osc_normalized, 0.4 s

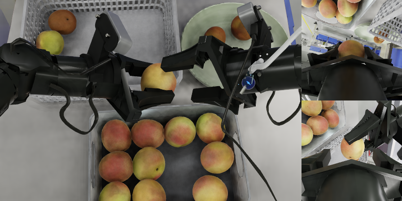R 328 -39 178, 19 83 -53, 11 52 85, 79. L 338 5 153, 21 -85 -48, 90 36 -24, 50. Camera 3 1 726, 47 2 -88, 1 -100 -2

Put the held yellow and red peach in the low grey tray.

[0.024, 0.117, -0.068, -0.012, 0.012, -0.010, -0.88, 0.000, 0.000, 0.000, 0.000, 0.000, 0.000, -0.09]
